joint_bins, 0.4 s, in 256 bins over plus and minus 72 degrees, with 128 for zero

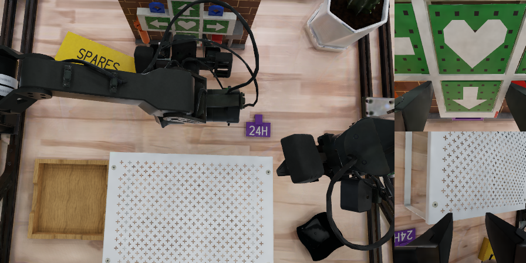R joints 17 67 66 -50 -6 -81, -104 -162 246, -26 58 -77, -7 79 61, 28. L joints 2 130 105 -62 -68 -85, 163 15 158, 93 -2 -38, -2 -100 0, 61. Camera -116 -12 742, 14 0 -99, 3 -100 0

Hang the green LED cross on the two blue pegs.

128 128 128 128 128 128 89 131 126 125 136 127 134 64
